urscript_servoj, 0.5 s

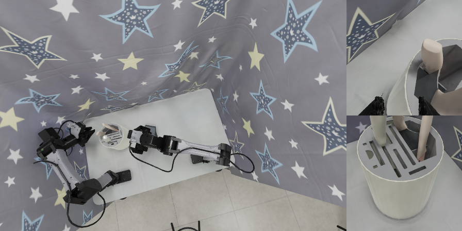R joints 66 83 77 -26 1 1, 188 92 283, 37 76 -54, 90 -44 -1, 93. L joints 27 84 84 -81 51 68, 293 315 262, 44 -65 -62, -75 -65 14, 27. Camera 46 -91 1163, 24 -6 -97, -24 -97 0
servoj([1.1435, 1.4506, 1.3442, -0.4587, 0.0192, 0.0168]) # right
rq_move(1) # right
servoj([0.4750, 1.4586, 1.4648, -1.4139, 0.8925, 1.1842]) # left
rq_move(183) # left

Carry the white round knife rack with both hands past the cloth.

servoj([1.1448, 1.4636, 1.3498, -0.4683, 0.0239, 0.0118]) # right
rq_move(0) # right
rq_move(181) # left
